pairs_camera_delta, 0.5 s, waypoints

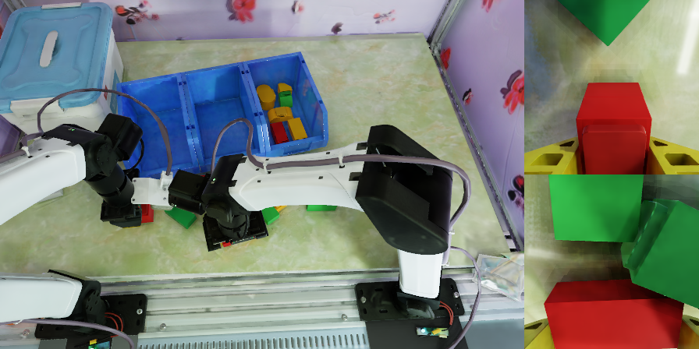R -52 129 712, -1 45 89, 96 -24 13, 63. L -268 77 724, 0 47 88, 12 88 -47, 31. Camera 707, 0 -50 -87

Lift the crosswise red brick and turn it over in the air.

R: position x=+0 y=-10 z=-24 grip=-42 | L: position x=-2 y=+14 z=+4 rotation rx=-2.2 ry=-0.1 rz=+0.6 grip=+30
